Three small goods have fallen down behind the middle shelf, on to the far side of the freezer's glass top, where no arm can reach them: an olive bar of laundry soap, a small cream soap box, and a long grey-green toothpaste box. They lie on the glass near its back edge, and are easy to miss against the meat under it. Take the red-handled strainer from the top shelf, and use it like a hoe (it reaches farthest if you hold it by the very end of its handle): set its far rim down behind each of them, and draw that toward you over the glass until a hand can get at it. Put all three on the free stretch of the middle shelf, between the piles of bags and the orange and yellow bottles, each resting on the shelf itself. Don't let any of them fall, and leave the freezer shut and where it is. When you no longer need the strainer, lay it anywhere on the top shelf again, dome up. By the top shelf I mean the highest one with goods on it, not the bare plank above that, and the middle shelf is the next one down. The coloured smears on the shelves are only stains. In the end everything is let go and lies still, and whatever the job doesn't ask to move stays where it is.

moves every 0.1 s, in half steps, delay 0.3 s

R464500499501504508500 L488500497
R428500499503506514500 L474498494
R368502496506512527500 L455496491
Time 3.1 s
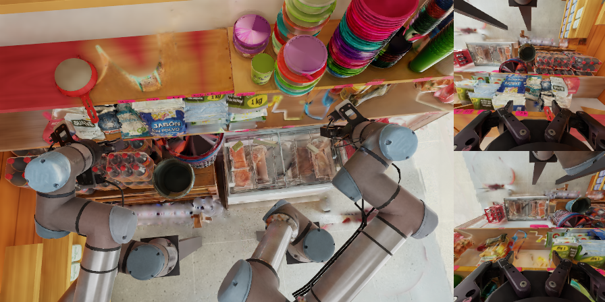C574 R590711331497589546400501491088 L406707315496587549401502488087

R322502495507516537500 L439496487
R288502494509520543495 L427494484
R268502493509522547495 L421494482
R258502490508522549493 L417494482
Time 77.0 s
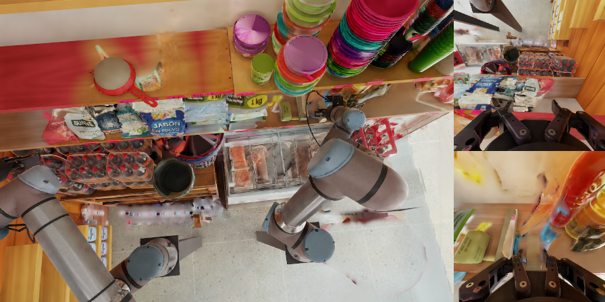C574 R612803387495587550599500511049 L349704302495587549401502488087

R500518506
R502510504
R502506502
R500504502
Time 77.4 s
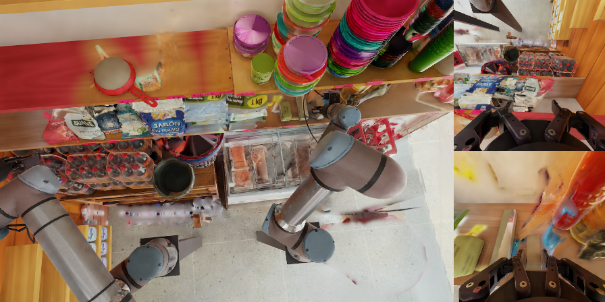C574 R611808392495587550599500510049 L349704302495587549401502488087

hold
hold
hold
hold
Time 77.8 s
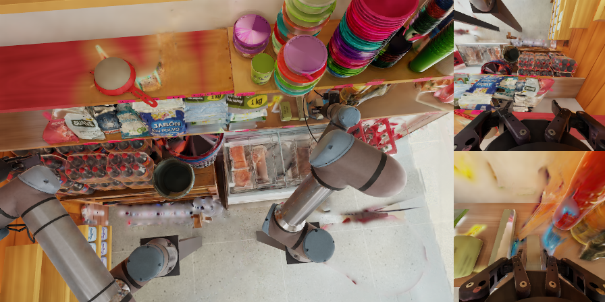C574 R611808392495586550599500510049 L349704302495587549401502488087

hold
R500502498498500502518
R500502498498500502518
R500498494498500502518
R501496490498500500518
R503482460498500500518
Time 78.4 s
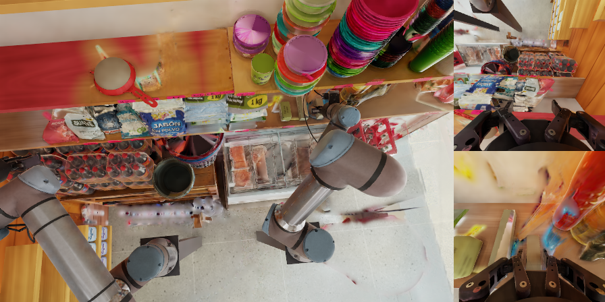C574 R611808392495586550599500510049 L349704302495587549401502488087

R507466432
R509456400500500500505
R511450378500500500506
R513446357500500500516
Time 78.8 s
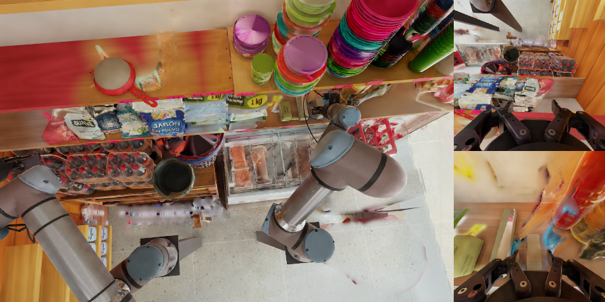C574 R611808391495587549599500510066 L349704302495587549401502488087

R514446341500500500516
R513452353500500500519
R512460367500500500517
R507474406500500500511
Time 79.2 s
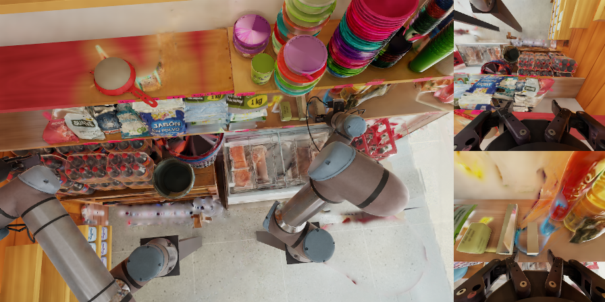C574 R613802377495587549599500510070 L349704302495587549401502488087

R502484440500500502506
R501492466
R499496482
R499498492
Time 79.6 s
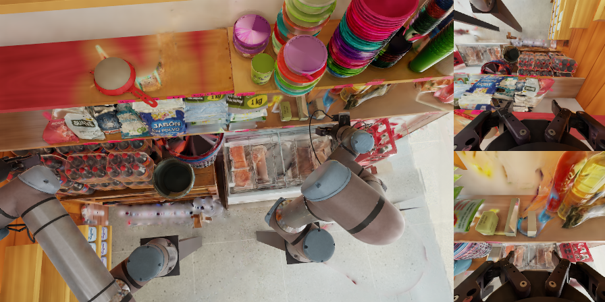C574 R615797362495587549599500510086 L349704302495587549401502488087

R498498496
hold
hold
hold
